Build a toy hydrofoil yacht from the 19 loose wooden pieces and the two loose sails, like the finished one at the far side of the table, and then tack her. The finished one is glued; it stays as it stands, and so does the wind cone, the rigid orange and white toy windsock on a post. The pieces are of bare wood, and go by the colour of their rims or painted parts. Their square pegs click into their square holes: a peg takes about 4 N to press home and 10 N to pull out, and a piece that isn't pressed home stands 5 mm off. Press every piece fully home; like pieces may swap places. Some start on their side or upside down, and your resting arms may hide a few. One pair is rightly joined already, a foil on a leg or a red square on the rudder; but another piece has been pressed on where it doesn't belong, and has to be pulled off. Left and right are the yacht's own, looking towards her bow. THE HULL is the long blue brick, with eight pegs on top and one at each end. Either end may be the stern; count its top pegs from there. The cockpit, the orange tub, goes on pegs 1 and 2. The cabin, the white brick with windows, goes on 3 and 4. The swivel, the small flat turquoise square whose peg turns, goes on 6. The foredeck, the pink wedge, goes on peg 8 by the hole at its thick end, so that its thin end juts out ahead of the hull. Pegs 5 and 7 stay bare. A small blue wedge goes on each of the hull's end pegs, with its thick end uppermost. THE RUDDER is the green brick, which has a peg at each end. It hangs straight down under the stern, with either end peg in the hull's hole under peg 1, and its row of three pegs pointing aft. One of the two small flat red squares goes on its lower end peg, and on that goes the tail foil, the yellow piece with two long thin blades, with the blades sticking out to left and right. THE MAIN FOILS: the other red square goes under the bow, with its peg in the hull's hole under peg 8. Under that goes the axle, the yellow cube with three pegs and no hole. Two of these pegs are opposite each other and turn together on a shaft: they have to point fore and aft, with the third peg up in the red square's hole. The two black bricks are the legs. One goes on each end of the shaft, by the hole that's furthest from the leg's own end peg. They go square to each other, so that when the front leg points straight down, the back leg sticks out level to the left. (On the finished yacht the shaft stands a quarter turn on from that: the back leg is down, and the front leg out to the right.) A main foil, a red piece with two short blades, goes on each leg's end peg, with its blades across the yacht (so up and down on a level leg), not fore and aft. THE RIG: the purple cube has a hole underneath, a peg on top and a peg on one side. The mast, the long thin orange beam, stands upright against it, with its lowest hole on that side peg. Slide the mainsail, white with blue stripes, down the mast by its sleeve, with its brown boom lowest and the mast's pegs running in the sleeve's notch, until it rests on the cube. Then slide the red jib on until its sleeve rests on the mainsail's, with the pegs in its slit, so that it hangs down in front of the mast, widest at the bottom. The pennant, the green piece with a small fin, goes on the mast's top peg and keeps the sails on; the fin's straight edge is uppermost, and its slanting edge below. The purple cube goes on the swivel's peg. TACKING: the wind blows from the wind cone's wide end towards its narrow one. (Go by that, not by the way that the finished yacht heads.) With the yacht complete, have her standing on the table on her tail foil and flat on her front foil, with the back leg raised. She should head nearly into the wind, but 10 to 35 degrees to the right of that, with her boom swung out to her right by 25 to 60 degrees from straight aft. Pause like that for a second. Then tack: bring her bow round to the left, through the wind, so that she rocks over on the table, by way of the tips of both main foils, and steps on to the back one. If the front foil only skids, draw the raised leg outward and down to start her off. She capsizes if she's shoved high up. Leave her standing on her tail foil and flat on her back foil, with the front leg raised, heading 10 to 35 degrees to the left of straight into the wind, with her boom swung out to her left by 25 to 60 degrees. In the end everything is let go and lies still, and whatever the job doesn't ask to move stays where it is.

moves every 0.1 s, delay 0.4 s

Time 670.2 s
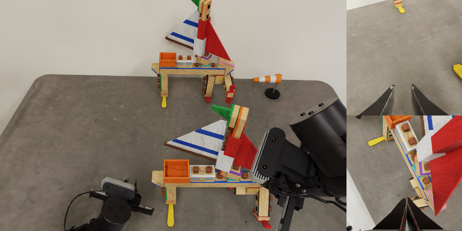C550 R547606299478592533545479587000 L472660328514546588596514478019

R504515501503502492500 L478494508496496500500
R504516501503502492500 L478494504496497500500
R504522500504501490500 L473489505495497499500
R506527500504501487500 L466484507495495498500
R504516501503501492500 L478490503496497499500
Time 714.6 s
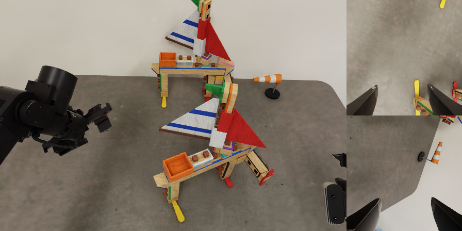C550 R598617316508562578478425562057 L454621337519589542585463538058

L471513490501490500500
L473514489501490500500
L475514489501491500500
L481511491501493500500
L485508493502494500500
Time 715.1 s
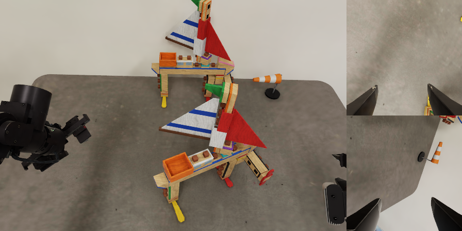C550 R598617316508562578478425562057 L442627332513588545578463550058

L488507494502495500500
L489506494501495500500
L491504496501496500500
L494502499
L496501499
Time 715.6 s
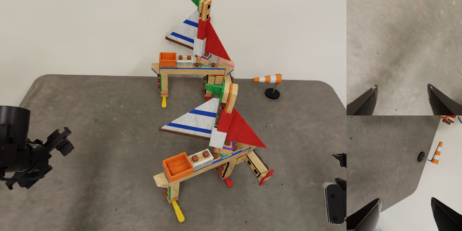C550 R598617316508562578478425562057 L432633327507588546572463559058

L496502499502498500500
L495503498
L495502498501497500500
L495502498
L496501499
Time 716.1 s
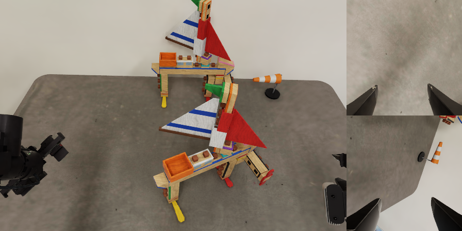C550 R598617316508562578478425562057 L429635325505588547569463562058

L498500500
L499498501
L500498501
L500498502
L500499502
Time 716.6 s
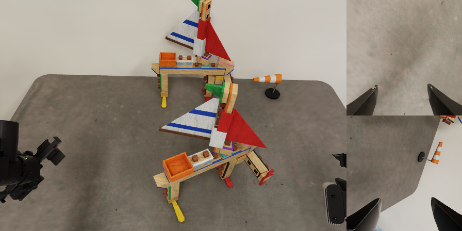C550 R598617316508562578478425562057 L427636323504588547567463564058

hold
hold
hold
hold
hold
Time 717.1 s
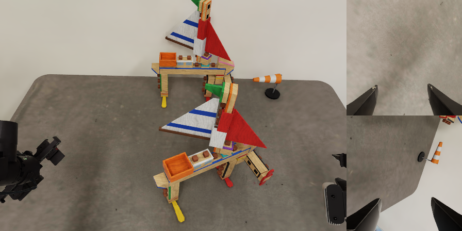C550 R598617316508562578478425562057 L427636324504588548567463564058

hold
hold
hold
hold
hold
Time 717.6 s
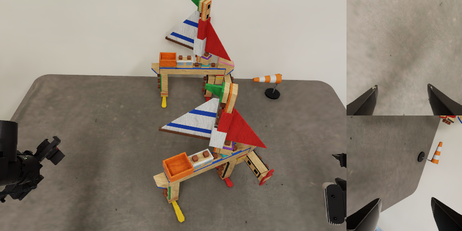C550 R598617316508562578478425562057 L427636324504588548568463564058

hold
hold
hold
hold
hold
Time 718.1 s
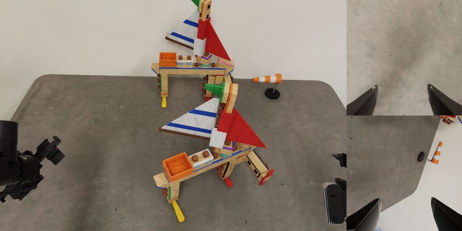C550 R598617316508562578478425562057 L427636324504588548568463564058

done
